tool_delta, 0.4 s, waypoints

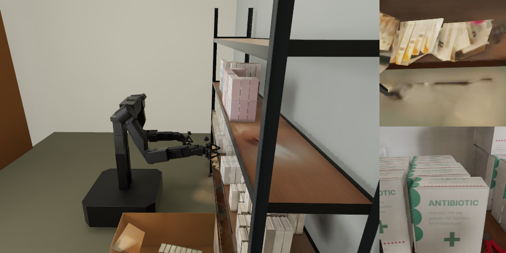R 202 762 1584, 99 -1 -12, -12 1 -99, 94. L 21 992 2215, 83 55 9, 2 13 -99, 99. Base. Camera 854, 0 34 94, 100 0 0

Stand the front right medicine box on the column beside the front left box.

R495507560500501499501 B500500500
